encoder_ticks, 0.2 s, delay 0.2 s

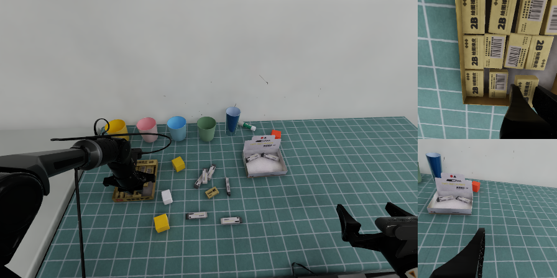R joints -5 1 0 -1 23 -7, 177 -318 177, 93 -10 -35, -5 -99 15, 100. L joints -6 103 -56 3 44 -13, 314 271 35, 3 0 -100, 7 -100 0, 20. Camera 25 49 603, 66 -3 -75, -3 -100 1
1994,2055,2053,2037,2305,1969,100,1974,3219,1405,2080,2549,1899,20

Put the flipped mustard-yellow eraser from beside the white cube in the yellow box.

1994,2055,2053,2037,2305,1969,100,1969,3234,1420,2091,2523,1889,15
